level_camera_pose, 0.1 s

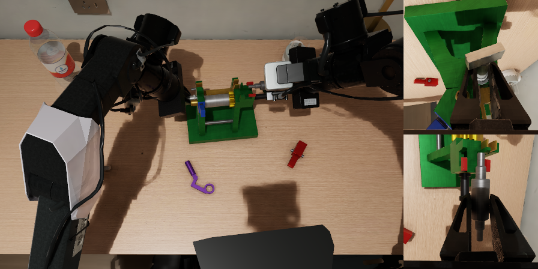R 140 515 310, -54 79 30, -9 -41 91, 18. L -32 589 319, 42 89 20, -10 -17 98, 12. Camera 683, 0 93 37, 100 0 0
R535629327446579530491459591018 L492647330542589520490483598012

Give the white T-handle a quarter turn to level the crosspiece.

R535629327446579530491459591000 L493647330542588522490481598000
